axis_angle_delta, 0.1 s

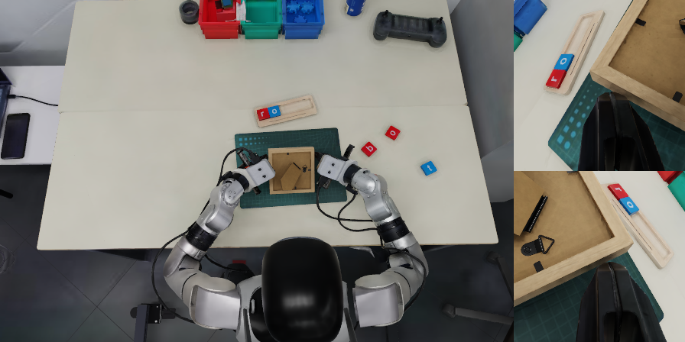R 365 -91 64, 62 64 -45, 77 -41 48, 0. L 359 49 64, 69 -57 -44, -72 -50 -48, 0. Camera 19 59 1006, 31 1 -95, -2 -100 -2

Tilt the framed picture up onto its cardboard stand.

right position: -0.4 1.2 1.0; rotation: 0.27 -0.64 0.72 3.4
left position: -0.5 -1.3 1.0; rotation: -0.29 -0.66 -0.69 3.6
